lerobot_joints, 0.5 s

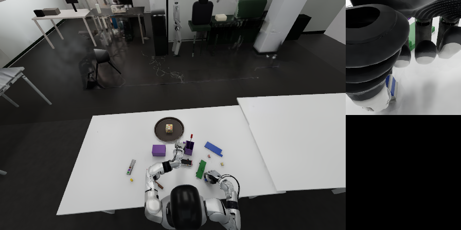R joints 27 -36 -18 -11 -28 -31 41, 191 -187 15, -14 48 -87, -96 -29 -1, 18, tips -6 -84 129, -7 -115 130, 4 -79 86, 19 -84 84, 33 -87 74. L joints -71 15 -72 7 33 61 -48, 369 -31 124, 3 0 -100, 97 -24 3, 54, tips -16 65 137, -17 133 134, -1 79 85, 14 83 83, 28 83 77. Camera -73 42 1062, 64 -2 -77, -6 -100 -2
{"right_j1.pos": 27.3, "right_j2.pos": -35.8, "right_j3.pos": -18.3, "right_j4.pos": -10.7, "right_j5.pos": -28.2, "right_j6.pos": -30.5, "right_j7.pos": 41.2, "right_grip.pos": 21, "right_thumb_x.pos": -5.6, "right_thumb_y.pos": -84.2, "right_thumb_z.pos": 129.5, "right_index_x.pos": -7.2, "right_index_y.pos": -115.2, "right_index_z.pos": 129.6, "right_middle_x.pos": 3.8, "right_middle_y.pos": -79.4, "right_middle_z.pos": 85.9, "right_ring_x.pos": 18.6, "right_ring_y.pos": -83.6, "right_ring_z.pos": 83.8, "right_little_x.pos": 33.3, "right_little_y.pos": -87.4, "right_little_z.pos": 73.7, "left_j1.pos": -71.2, "left_j2.pos": 15.4, "left_j3.pos": -71.7, "left_j4.pos": 7.0, "left_j5.pos": 33.2, "left_j6.pos": 60.5, "left_j7.pos": -47.6, "left_grip.pos": 63, "left_thumb_x.pos": -15.8, "left_thumb_y.pos": 64.8, "left_thumb_z.pos": 137.3, "left_index_x.pos": -17.2, "left_index_y.pos": 132.5, "left_index_z.pos": 134.3, "left_middle_x.pos": -1.0, "left_middle_y.pos": 79.2, "left_middle_z.pos": 85.1, "left_ring_x.pos": 13.9, "left_ring_y.pos": 82.6, "left_ring_z.pos": 83.2, "left_little_x.pos": 28.3, "left_little_y.pos": 82.8, "left_little_z.pos": 76.7}

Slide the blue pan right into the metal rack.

{"right_j1.pos": 28.1, "right_j2.pos": -36.8, "right_j3.pos": -19.7, "right_j4.pos": -14.8, "right_j5.pos": -25.5, "right_j6.pos": -27.5, "right_j7.pos": 44.1, "right_grip.pos": 0, "right_thumb_x.pos": -5.6, "right_thumb_y.pos": -84.2, "right_thumb_z.pos": 129.5, "right_index_x.pos": -7.2, "right_index_y.pos": -115.1, "right_index_z.pos": 129.6, "right_middle_x.pos": 3.8, "right_middle_y.pos": -79.4, "right_middle_z.pos": 86.0, "right_ring_x.pos": 18.6, "right_ring_y.pos": -83.6, "right_ring_z.pos": 83.9, "right_little_x.pos": 33.3, "right_little_y.pos": -87.4, "right_little_z.pos": 73.7, "left_j1.pos": -71.2, "left_j2.pos": 15.4, "left_j3.pos": -71.7, "left_j4.pos": 7.0, "left_j5.pos": 33.2, "left_j6.pos": 60.5, "left_j7.pos": -47.6, "left_grip.pos": 67, "left_thumb_x.pos": -15.7, "left_thumb_y.pos": 65.3, "left_thumb_z.pos": 137.3, "left_index_x.pos": -17.1, "left_index_y.pos": 131.9, "left_index_z.pos": 134.4, "left_middle_x.pos": -1.0, "left_middle_y.pos": 79.2, "left_middle_z.pos": 85.1, "left_ring_x.pos": 13.9, "left_ring_y.pos": 82.6, "left_ring_z.pos": 83.3, "left_little_x.pos": 28.3, "left_little_y.pos": 82.8, "left_little_z.pos": 76.7}
